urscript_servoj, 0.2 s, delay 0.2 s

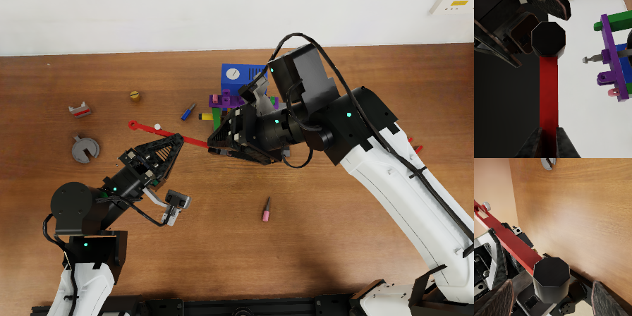R joints 29 92 94 -56 -40 47, 289 44 300, 6 78 -63, -4 -62 -78, 52. L joints -1 57 24 41 46 97, 302 126 296, 68 -73 9, 21 7 -98, 12. Camera 70 30 787, 37 -2 -93, -3 -100 1
servoj([0.5101, 1.6033, 1.6418, -0.9770, -0.7017, 0.8171]) # right
rq_move(123) # right
servoj([-0.0171, 1.0032, 0.4117, 0.7088, 0.8064, 1.6917]) # left
rq_move(225) # left

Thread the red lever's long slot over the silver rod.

servoj([0.5338, 1.6068, 1.6241, -0.9324, -0.6708, 0.8542]) # right
rq_move(255) # left
